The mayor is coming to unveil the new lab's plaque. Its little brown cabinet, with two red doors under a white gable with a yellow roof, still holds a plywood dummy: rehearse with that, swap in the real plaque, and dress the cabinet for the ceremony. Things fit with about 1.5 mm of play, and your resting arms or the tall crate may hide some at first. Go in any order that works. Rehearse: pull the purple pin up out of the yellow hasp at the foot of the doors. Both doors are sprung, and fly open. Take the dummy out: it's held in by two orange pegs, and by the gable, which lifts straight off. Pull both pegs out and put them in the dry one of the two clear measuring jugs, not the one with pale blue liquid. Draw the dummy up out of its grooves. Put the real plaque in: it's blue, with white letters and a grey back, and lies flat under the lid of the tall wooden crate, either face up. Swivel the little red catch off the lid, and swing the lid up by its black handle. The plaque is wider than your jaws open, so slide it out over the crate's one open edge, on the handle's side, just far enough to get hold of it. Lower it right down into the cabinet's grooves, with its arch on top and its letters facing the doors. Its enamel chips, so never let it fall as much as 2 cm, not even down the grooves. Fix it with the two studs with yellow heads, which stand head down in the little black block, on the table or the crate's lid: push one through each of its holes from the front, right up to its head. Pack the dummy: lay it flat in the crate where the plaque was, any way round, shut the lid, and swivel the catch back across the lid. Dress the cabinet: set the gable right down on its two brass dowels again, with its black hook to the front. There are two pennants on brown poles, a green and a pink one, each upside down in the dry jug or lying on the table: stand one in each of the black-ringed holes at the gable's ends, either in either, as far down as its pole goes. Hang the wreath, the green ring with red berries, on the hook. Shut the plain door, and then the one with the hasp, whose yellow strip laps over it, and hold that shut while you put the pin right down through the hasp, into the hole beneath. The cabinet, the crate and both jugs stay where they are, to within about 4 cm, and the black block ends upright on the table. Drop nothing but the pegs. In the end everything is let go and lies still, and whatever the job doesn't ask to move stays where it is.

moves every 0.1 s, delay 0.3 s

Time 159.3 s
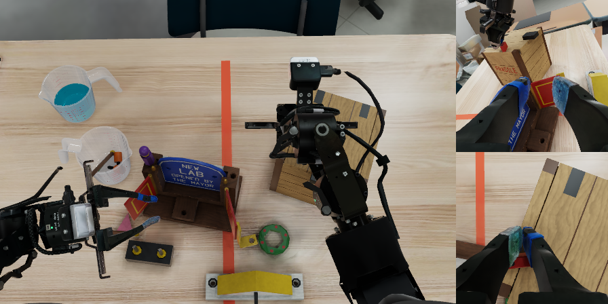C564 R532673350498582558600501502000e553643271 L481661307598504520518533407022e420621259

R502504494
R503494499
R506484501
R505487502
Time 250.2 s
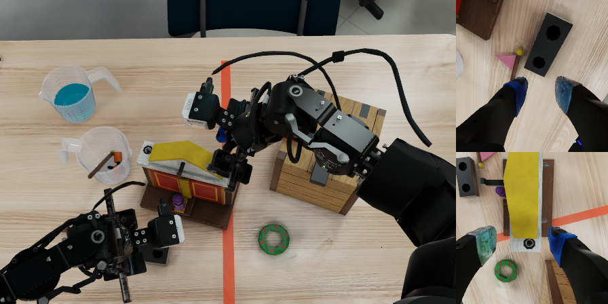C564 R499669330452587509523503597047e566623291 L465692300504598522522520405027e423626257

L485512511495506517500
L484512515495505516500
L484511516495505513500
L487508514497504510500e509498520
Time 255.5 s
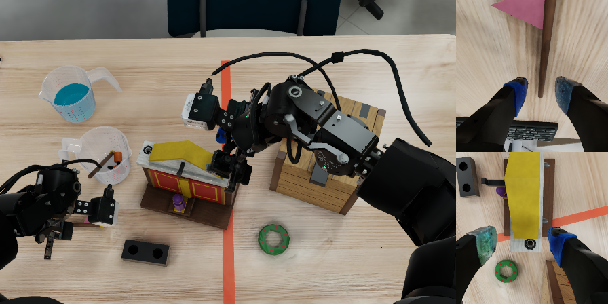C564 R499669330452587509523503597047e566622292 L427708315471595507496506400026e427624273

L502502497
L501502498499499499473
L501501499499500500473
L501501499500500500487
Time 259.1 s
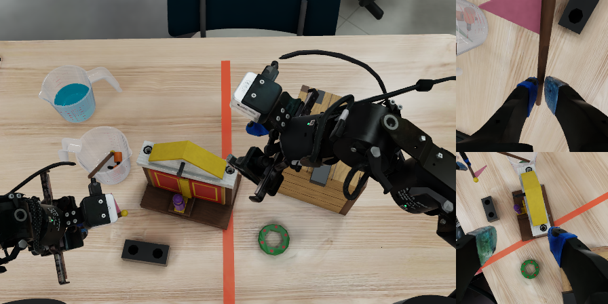C564 R507641321437572529546505588047e584618278 L448685306521594527527521406007e413605255

L516475509506494483494
L516476513506494483494
L516477516506494483494
L515479520506494483494
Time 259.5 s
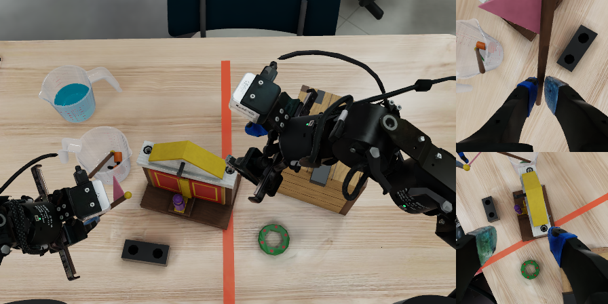C564 R507641321437572529546504589047e584618278 L455674308541583538541521411007e412598252

L515480523506494483494
Re497506499 L515483528506494483494
Re497506499 L516485531506494483494
L516489533506494483494
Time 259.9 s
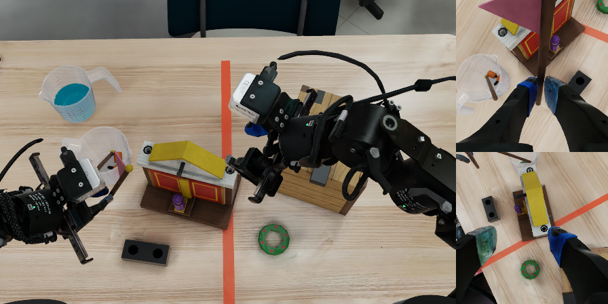C564 R507641321437572529546504589047e584618278 L462665315557567548553516416007e412598251

L515492532505495484494
L510496523503497489494e507525507
L507497520503497491494e508523505
L507501518502497492494
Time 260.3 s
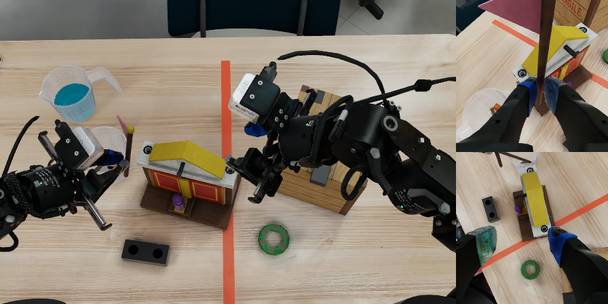C564 R507641321437572529546504589047e583619278 L468660327566548558562509422007e413605255

L507502515501498493494
L505500513502498494494
L504499513502498495494
L504499510501498496494
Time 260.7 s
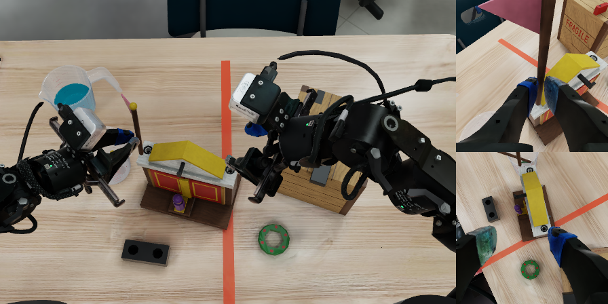C564 R507641321437572529546504589047e583620278 L471659335569537562566503425007e416614258

L502501506501499497494
L499503503
Re497505499 L498505501
Re497506499 L499505500
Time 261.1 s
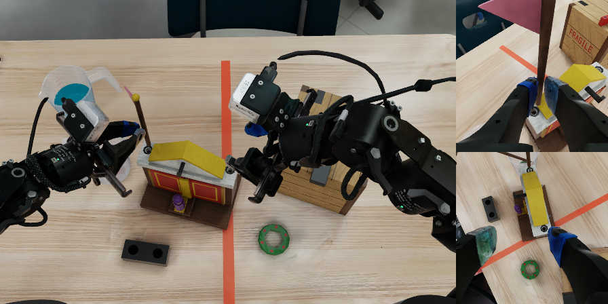C564 R507641321437572529546504589047e583620278 L472659338570533564567501426007e418617260

L500504500
L501504499
L501503499
L501504499
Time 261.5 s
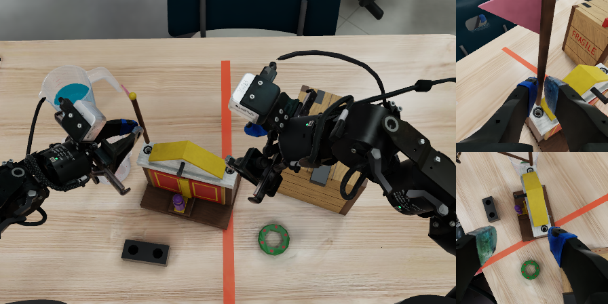C564 R507641321437572529546505589047e582621278 L471660340569531565568501427007e419618261

L501503499
L501502498
L501502498
L501502499
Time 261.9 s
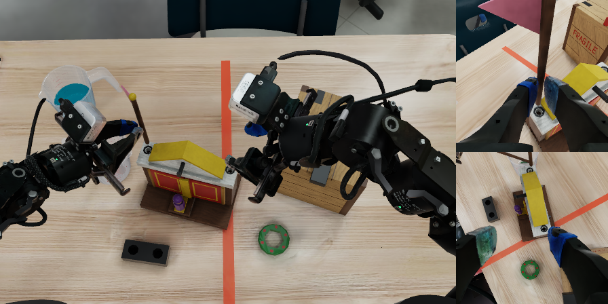C564 R507641321437572529546504589047e582621278 L471661340569531565568501427007e419618261

hold
hold
hold
hold
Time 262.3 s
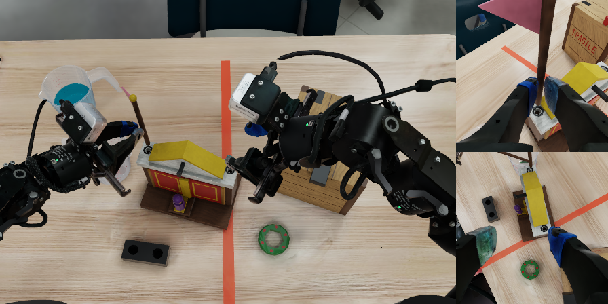C564 R507641321437572529546504589047e582621278 L471661339570531565568501427007e419619261

L499503499
L499505498
L498507498
L498507498
L498507499
L499505499
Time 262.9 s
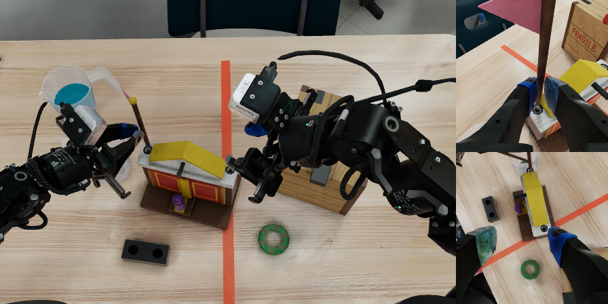C564 R507641321437572529546504589047e582621278 L471662339570531565568501427007e419619261

L500504500
L500504500
L500504500
L500506500
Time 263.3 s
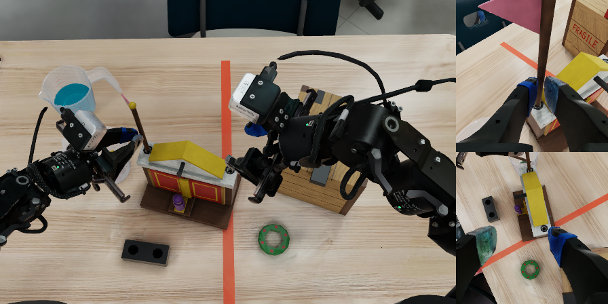C564 R507641321437572529546504589047e582621278 L471665338570531565568501427007e420620261

L500507500
L500506500
L500506500
L500506500
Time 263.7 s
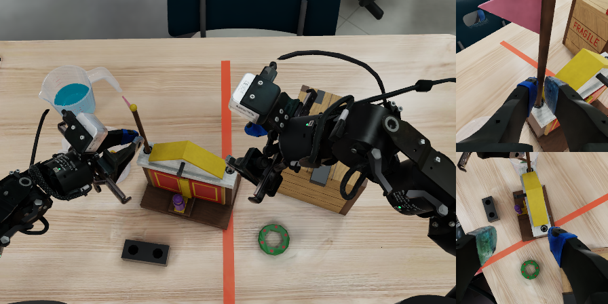C564 R507641321437572529546504589047e582621278 L471666338570531565568501427007e420621261

L499505500
L499506500
L500507500
L500506500
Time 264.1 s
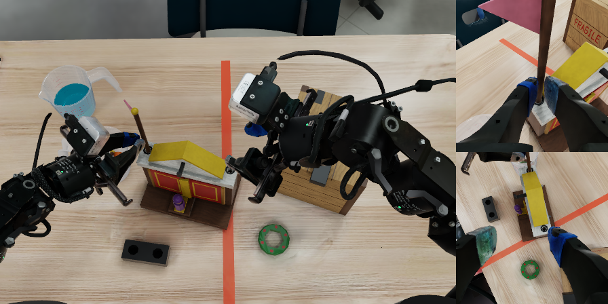C564 R507641321437572529546504589047e582621278 L471669338570531565568501427007e421622262

L499507500
L500508500
L500506500
L499506499
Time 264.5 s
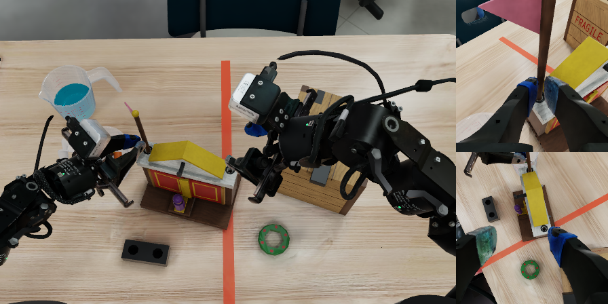C564 R507641321437572529546504589047e582621278 L471671339570530565568501427007e422623262

L499507499
L500506500
L500504500
L500502500
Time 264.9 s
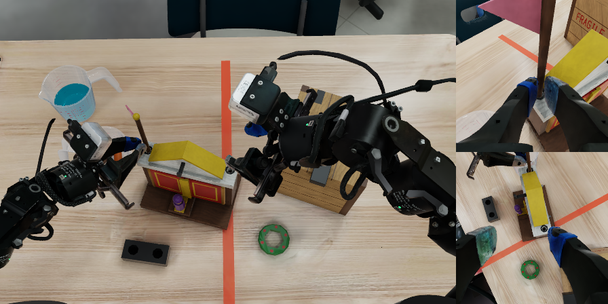C564 R507641321437572529546504589047e582621278 L471673339570530565568501427007e423625263

L500502499
L500502499
L500502499
L500502499
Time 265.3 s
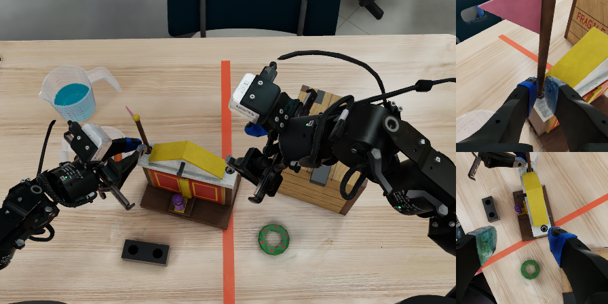C564 R507641321437572529546504589047e582621278 L471674339570530565568500427007e423625263

L500502499
L500502499
L500502499
L500502499
L500502499
L500502499500500501520
L500502499500500501520
L500499500500500499513
L499495504
L499496503
L500496502
L500497502
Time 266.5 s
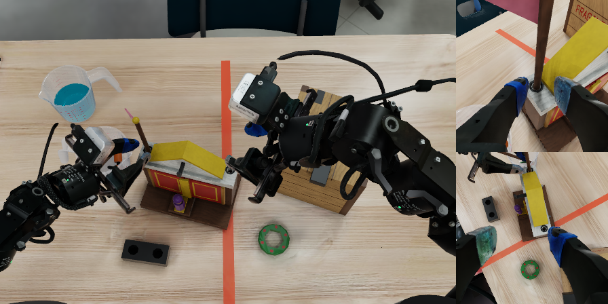C564 R507641321437572529546504589047e582621278 L471676337570533564567501426025e423625263

L491494494499499500500
L482490486498499501500
L482494486493496506500
L489498491488493508500
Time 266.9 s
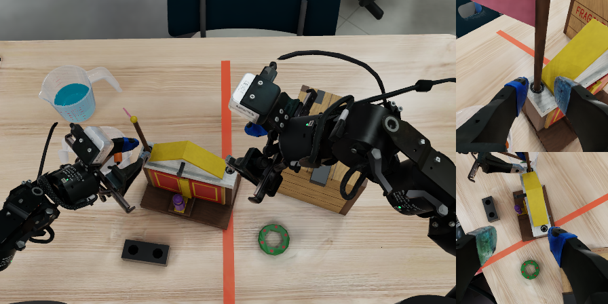C564 R507641321437572529546504589047e582621278 L470675338570531564568500426025e423624262

L495495494487493508500
L492494495487493509500
L490492496487492509500
L489490498488492509500
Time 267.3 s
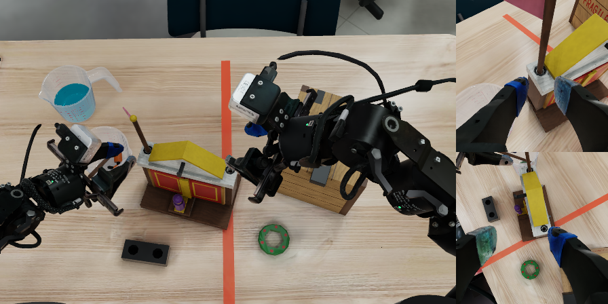C564 R507641321437572529546504589047e582621278 L465673334562544565573496432025e418618259

L489490498488492508500
L488491499488491508500
L487492499489491509500
L487492499489492508500
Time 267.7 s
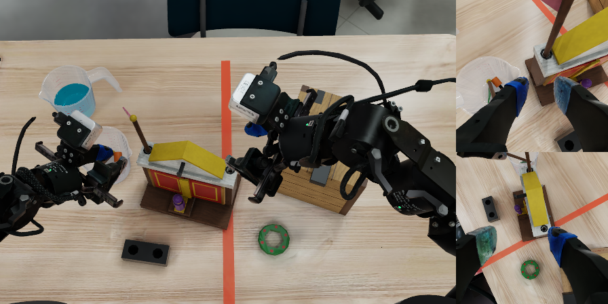C564 R507641321437572529546504589047e582621278 L461671332548564560582492443025e416612258

L487494499488491508500
L486495500488490508500
L490498500488491507500
L491500500488491507500
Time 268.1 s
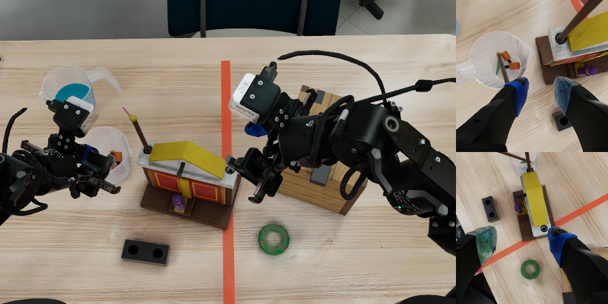C564 R507641321437572529546504589047e582621278 L455669330532580551589492456025e415610259

L491504500488490507500
L491507500488490507500e510515513
L492511499488490507500e512516514
L495512499489490505500
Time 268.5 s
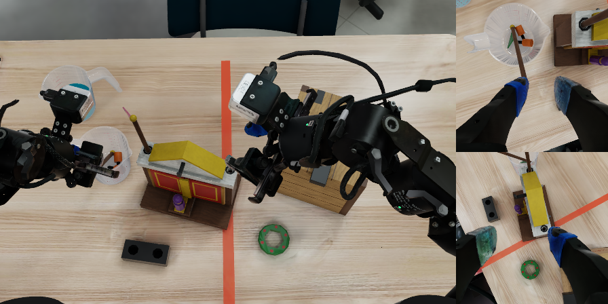C564 R507641321437572529546504589047e582621278 L451669329517591538595495470025e417612263

L496510498492493504500
L498507500495495503500
L498507499495496503500
L498508499495496502500
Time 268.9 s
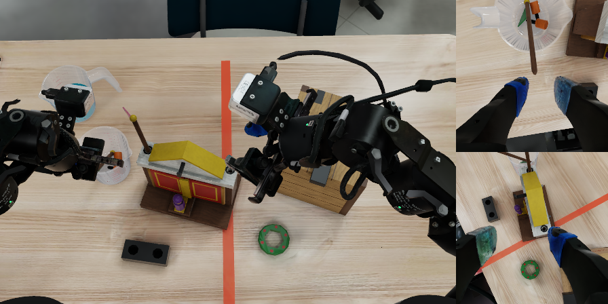C564 R507641321437572529546504589047e582621278 L448673328505597524599499483025e420617269

L498508499495496502500
L497508498495496503500
L498507499496497503500
L498504499497498501500e501496506
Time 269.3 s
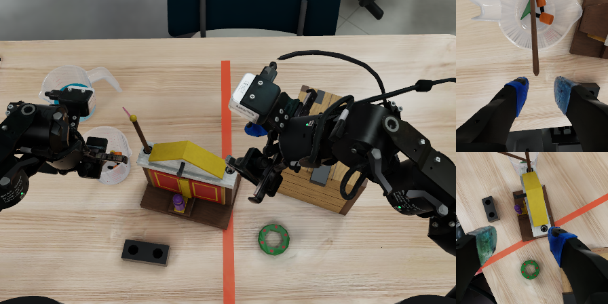C564 R507641321437572529546504589047e582621278 L447676328501598518599501488025e423619272

Le499495503
L498500501
L496500501
L496500500
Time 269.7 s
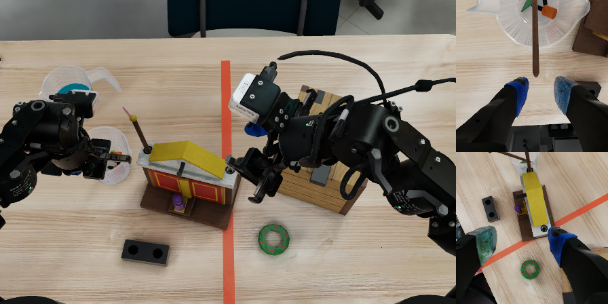C564 R507641321437572529546504589047e582621278 L448679328499599512600502491025e424619274

L497500500
L498500500
hold
hold
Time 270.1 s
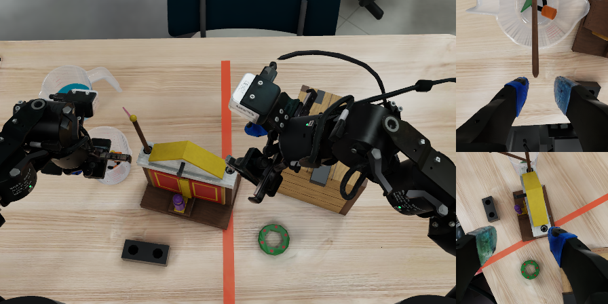C564 R507641321437572529546504589047e582621278 L448679328499599512600502491025e424619274

L499505501
L498510502
L499514502499500501500
L502516500
L503516500
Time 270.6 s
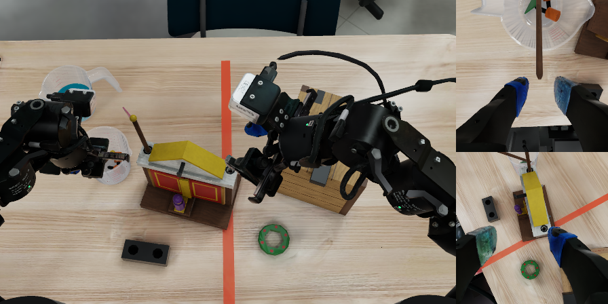C564 R507641321437572529546504589047e582621278 L446679329498599513600503493025e424619274

L501515500
L502510499
L502505498
L503503498499501500475
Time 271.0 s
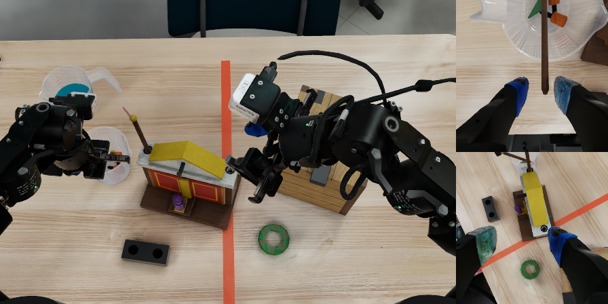C564 R507641321437572529546504589047e582621278 L446684330497599513600504493025e426620275

L503502498499501500475
L503502498499501500488
L503502498499501500493
L502502498499501500494
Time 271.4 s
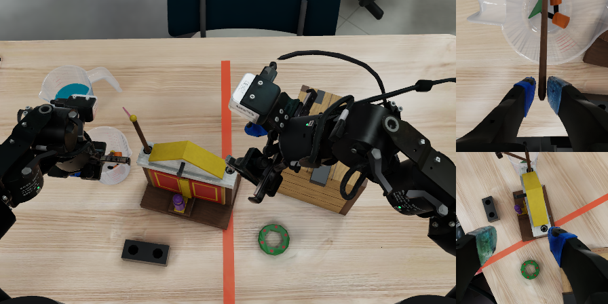C564 R507641321437572529546504589047e582621278 L445686330496599513600505493009e426621276

L502502498499500499494
L502490496
L501478494
L500469494
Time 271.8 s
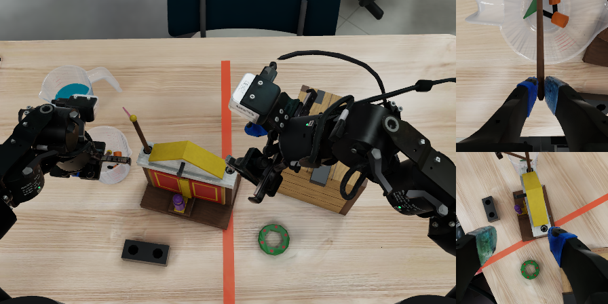C564 R507641321437572529546504589047e582621278 L446686330496599513600505492007e426621276

L498466497
L499466497
L500467497e490481498
L500467497e490480498
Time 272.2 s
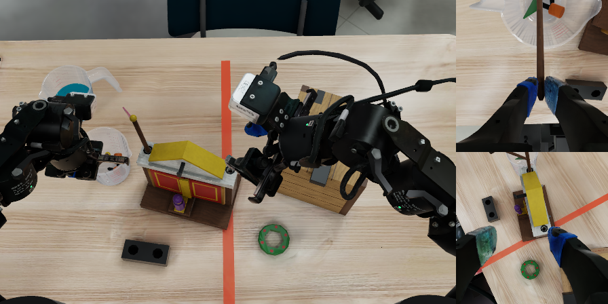C564 R507641321437572529546504589047e582621278 L446679327497599510600504492007e424618274

L498467496
L498479498
L499491501
L500497500
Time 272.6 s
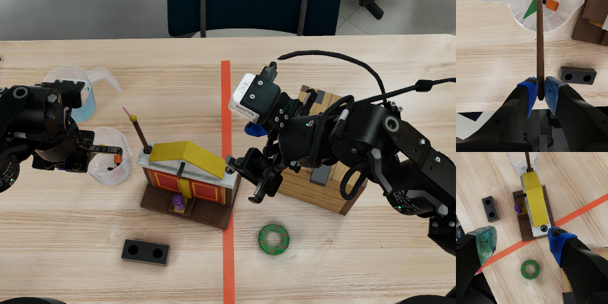C564 R507641321437572529546504589047e582621278 L446667325497599511600504492007e420612273

L500497500
L500497500
L500497500
L499498501
L500499500
hold
